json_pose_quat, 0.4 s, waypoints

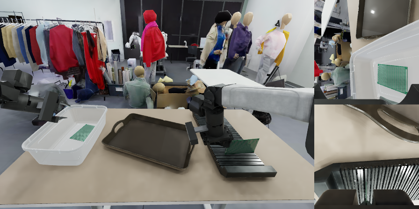R 399 -281 85, 10 -28 -95, 99 1 10, 1. L 517 383 162, 60 -57 -57, -61 14 -78, 48. Camera -16 17 477, 89 -4 -46, -3 -100 3
{"right": {"position": [0.399, -0.281, 0.085], "rotation": [0.138, 0.701, 0.696, -0.065], "gripper": 0.001}, "left": {"position": [0.517, 0.383, 0.162], "rotation": [0.111, -0.477, 0.747, -0.450], "gripper": 0.048}}

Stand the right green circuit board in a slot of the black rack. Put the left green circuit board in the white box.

{"right": {"position": [0.398, -0.280, 0.077], "gripper": 0.000}}
